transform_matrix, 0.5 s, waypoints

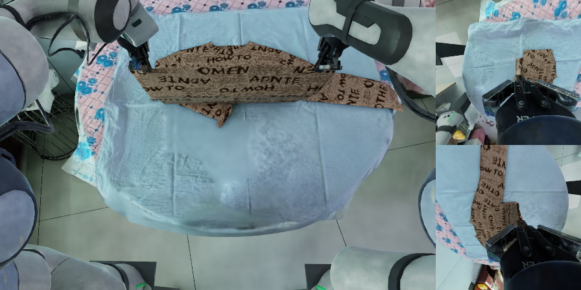R 547 -243 281, 6 13 -99, -100 0 -6, 9. L 544 224 293, 6 -2 -100, 100 -1 6, 9. Camera -5 -4 933, 44 4 -90, 2 -100 -4
right matrix: 0.002 -0.998 0.056 0.547 -0.992 0.005 0.125 -0.243 -0.125 -0.056 -0.991 0.281; gripper: 0.009
left matrix: 0.010 0.998 0.064 0.544 1.000 -0.009 -0.018 0.224 -0.017 0.064 -0.998 0.293; gripper: 0.009

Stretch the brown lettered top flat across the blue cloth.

right matrix: 0.066 -0.998 -0.019 0.480 -0.991 -0.067 0.113 -0.242 -0.114 0.011 -0.993 0.256; gripper: 0.000
left matrix: 0.002 1.000 -0.011 0.473 1.000 -0.003 -0.022 0.222 -0.022 -0.011 -1.000 0.268; gripper: 0.000
